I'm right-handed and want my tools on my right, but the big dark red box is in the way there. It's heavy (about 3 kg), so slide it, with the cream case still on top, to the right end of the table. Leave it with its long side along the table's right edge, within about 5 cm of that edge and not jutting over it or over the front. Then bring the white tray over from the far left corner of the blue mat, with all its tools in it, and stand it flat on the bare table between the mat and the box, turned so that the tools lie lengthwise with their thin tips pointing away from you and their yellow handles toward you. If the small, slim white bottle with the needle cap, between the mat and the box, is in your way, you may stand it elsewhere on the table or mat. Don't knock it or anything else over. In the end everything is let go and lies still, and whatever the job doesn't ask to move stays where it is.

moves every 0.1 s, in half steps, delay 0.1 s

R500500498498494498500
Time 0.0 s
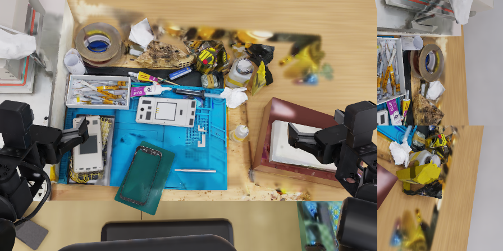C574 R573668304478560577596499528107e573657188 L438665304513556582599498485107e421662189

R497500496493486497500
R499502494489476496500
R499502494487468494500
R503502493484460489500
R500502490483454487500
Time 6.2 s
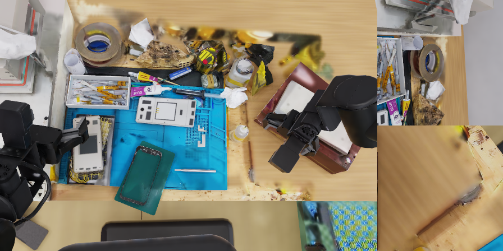C574 R571705298498600498421500561107e610586256 L438665304513556582599498485107e421662189

R525498546503518495500
R525498544504518497500
R529498545504518497500
R531498545504520497500
R531498543504520497500
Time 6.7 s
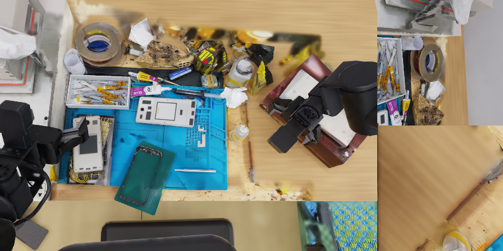C574 R574704307498600499431500573107e608587259 L438665304513556582599498485107e421662189

R530498541503518495500
R532498541501518496500
R534498540502520498500
R535498536504518497500
R533498532503516495500
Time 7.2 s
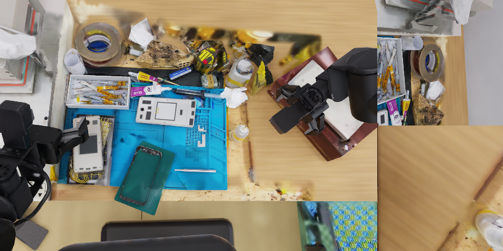C574 R578704314498600499441500581107e606588261 L438665304513556582599498485107e421662189

R527498525501512496500
R524498520501510496500
R519500513502506498500
R516500509
R516498507
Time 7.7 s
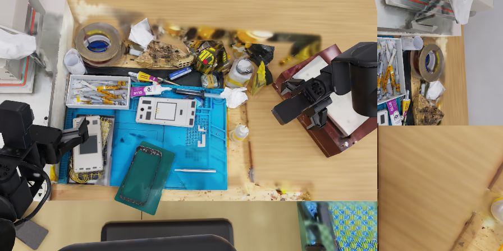C574 R580704317499600499446500584107e605589262 L438665304513556582599498485107e421662189

R516498509
R516498507
R516498507
R516498507
R516498507
R517498513504506497500
R520498519504508497500
R526498528501514496500
R529498535501516496500
R534498540504518497500
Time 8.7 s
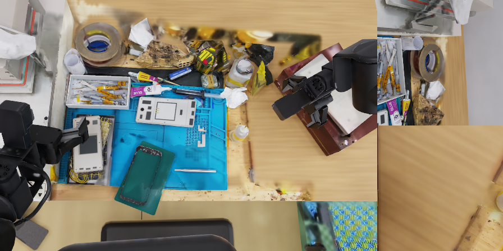C574 R582704320499600499452500588107e604590263 L438665304513556582599498485107e421662189

R536496540504520497500
R540496537501520496500
R539498535501520496500
R541500535501520496500
R541498535501522496500
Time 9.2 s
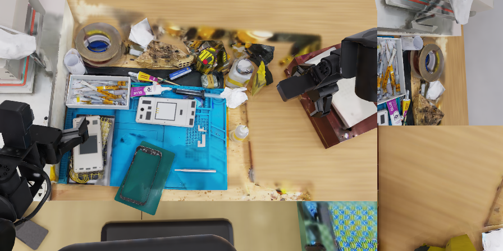C574 R587704328498600499464500593107e602592265 L438665304513556582599498485107e421662189

R543498532502522498500
R545500530502520498500
R546500528501520496500
R546500526501520496500
R548498525501520496500
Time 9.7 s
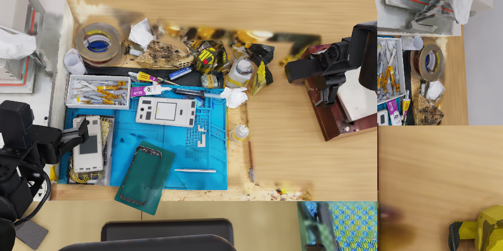C574 R593704335498600500479500598107e599595268 L438665304513556582599498485107e421662189

R549498523501520496500
R550500519501518496500
R550500517500516498500
R551500512500512498500
R553500510501508496500
